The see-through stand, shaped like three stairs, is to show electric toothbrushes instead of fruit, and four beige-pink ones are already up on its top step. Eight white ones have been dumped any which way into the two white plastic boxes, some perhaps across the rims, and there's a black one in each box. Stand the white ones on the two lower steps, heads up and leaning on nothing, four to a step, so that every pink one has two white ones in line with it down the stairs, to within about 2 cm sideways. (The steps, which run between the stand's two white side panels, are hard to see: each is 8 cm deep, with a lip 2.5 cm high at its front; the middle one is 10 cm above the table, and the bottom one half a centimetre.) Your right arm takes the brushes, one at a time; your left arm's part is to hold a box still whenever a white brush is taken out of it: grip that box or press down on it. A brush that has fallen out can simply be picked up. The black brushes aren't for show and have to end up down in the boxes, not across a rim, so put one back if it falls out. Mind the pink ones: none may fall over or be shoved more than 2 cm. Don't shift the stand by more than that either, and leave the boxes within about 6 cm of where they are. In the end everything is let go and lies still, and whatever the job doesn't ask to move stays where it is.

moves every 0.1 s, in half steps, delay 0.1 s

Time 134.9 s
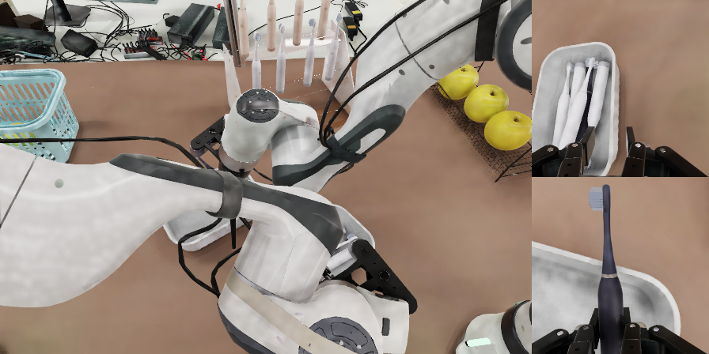C554 R472681372476595519563500577025e578551334 L532661300521587545559526423039e411551278

R516474495
R516476495
R519478495
R520486493
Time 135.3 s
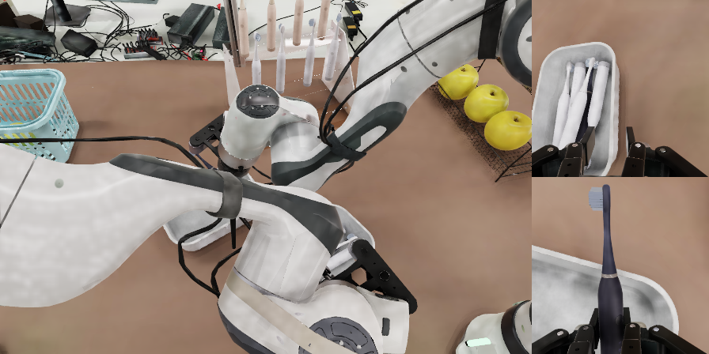C554 R472679373475595519564501577025e579551333 L532661300521587545559526423039e411551278

R517494491
R511500492
R505502496
hold
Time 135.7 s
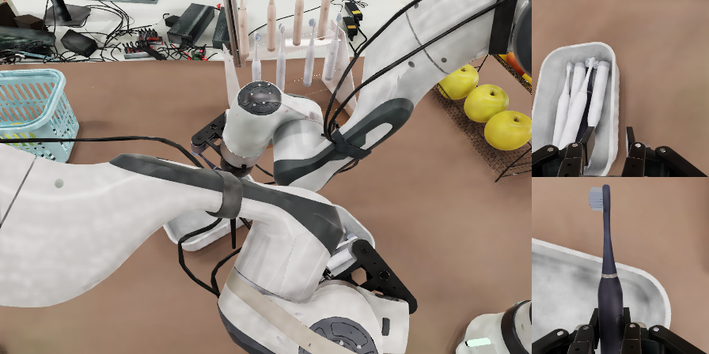C554 R474678372477596519563500578025e580548332 L532661300521587545559526423039e411551278

R498502503
R495500504
R495500504
R495500504
R496500503
R496500503
R496500503
R496500503
R496500503
R496500503
R496500503
R496502503
R496502503
R497502501
R497504501
R498504499
R498504499
R498496499499496497490
R499488497500490496490
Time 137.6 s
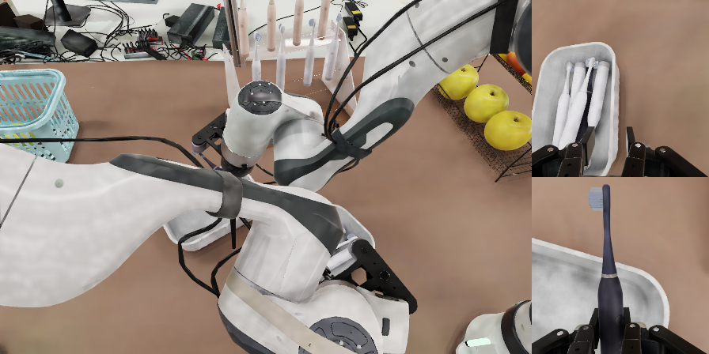C554 R474678372477596519563499578025e581548332 L532661300521587545559526423039e411551278

R498474495500480488490
R499460493498470483490
R497454489497462477490
R494452485498456476490
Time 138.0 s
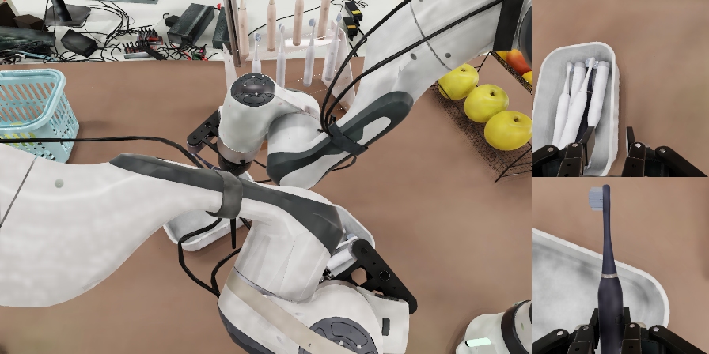C554 R474674371481597516554496584025e581548332 L532661300521587545559526423039e411551278

R491462479496454475490
R489472475495452476490
R485486473492452477490
R482498474489452478490
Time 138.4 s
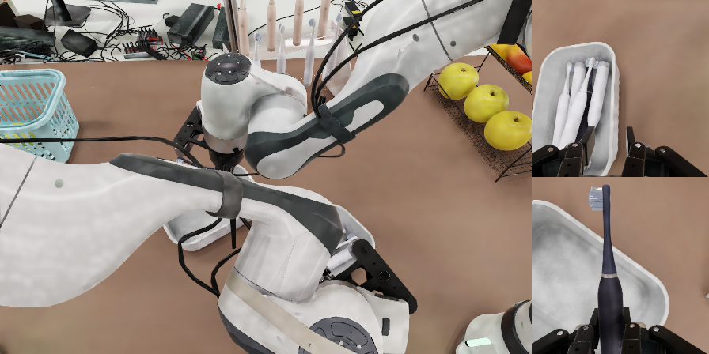C554 R473668368491599512532491595025e581548332 L532661300521587545559526423039e411551278

R480514475489452478490
R476524473487452479490
R474540472487454482490
R473552471486458483490
